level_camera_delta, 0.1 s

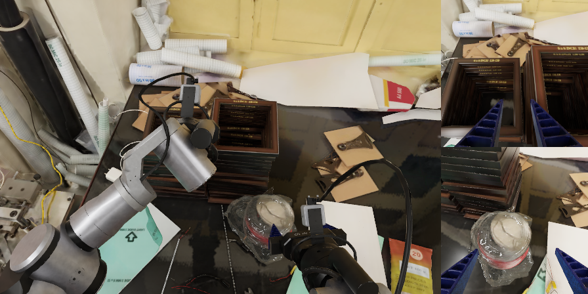R 183 761 318, -12 59 80, 99 3 13, 103. L -56 658 539, 5 62 79, 100 -1 -6, 39. Camera 957, 0 81 58, 100 0 0

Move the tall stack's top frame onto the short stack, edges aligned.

L513497498500500500501
